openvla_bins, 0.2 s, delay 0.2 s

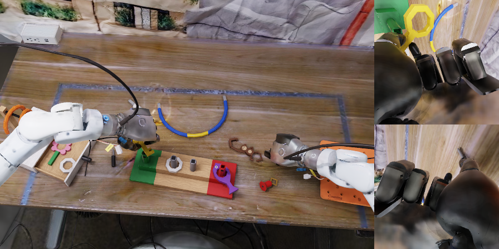R 305 96 1169, 23 7 97, 88 40 -24, 27, tips -1 -143 243, -1 -180 243, 9 -146 145, 33 -145 138, 48 -147 128. L -129 61 1076, -12 32 94, 86 -44 26, 10, tips -33 159 228, -33 177 228, -13 155 133, 7 158 128, 24 168 121. Camera 1105, 0 -52 -86

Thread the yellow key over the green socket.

128 128 128 128 128 128 79 128 128 128 128 128 128 128 128 128 128 128 128 128 128 128 128 138 130 129 136 142 0 128 128 128 128 128 128 128 128 128 128 128 128 128 128 128
